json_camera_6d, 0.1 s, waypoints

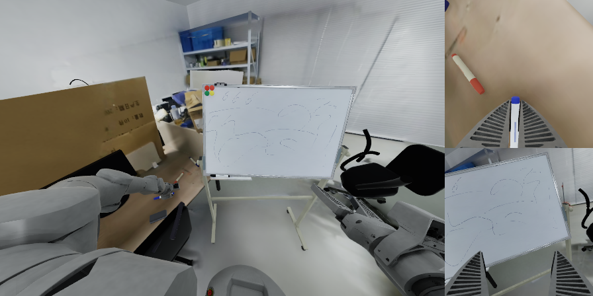R 367 151 422, 17 -27 95, 94 33 -8, 119. L -390 352 987, -9 45 89, 30 86 -40, 14. Base. Head 12 36. Camera 674, -8 -81 -58
{"right": {"position": [0.367, 0.151, 0.422], "rotation": [0.289, -0.904, -0.315, 0.942, 0.327, -0.076], "gripper": 0.119}, "left": {"position": [-0.390, 0.352, 0.987], "rotation": [0.950, -0.231, 0.212, 0.300, 0.865, -0.402], "gripper": 0.014}, "base": [0.000, 0.000, 0.000], "head": [0.204, 0.627]}

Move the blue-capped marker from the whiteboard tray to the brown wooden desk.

{"right": {"position": [0.367, 0.152, 0.422], "rotation": [0.289, -0.904, -0.315, 0.942, 0.327, -0.076], "gripper": 0.119}, "left": {"position": [-0.388, 0.355, 0.988], "rotation": [0.951, -0.230, 0.208, 0.298, 0.863, -0.408], "gripper": 0.009}, "base": [-0.001, 0.000, -0.001], "head": [0.204, 0.626]}
